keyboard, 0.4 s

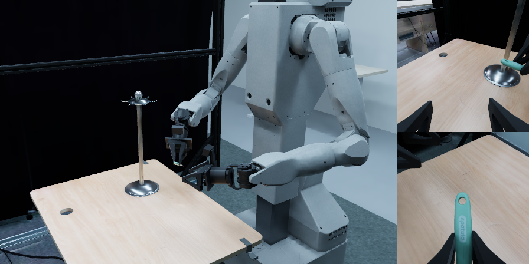R -82 593 1291, -7 54 -84, -100 -2 7, 17. L -33 581 1158, -91 18 38, 38 1 92, 58. Base. Camera 775, 0 34 94, 100 0 0

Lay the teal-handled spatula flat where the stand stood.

R> a1 f27 s37 i4 q3 x17 L> d24 r24 s31 q3 l1
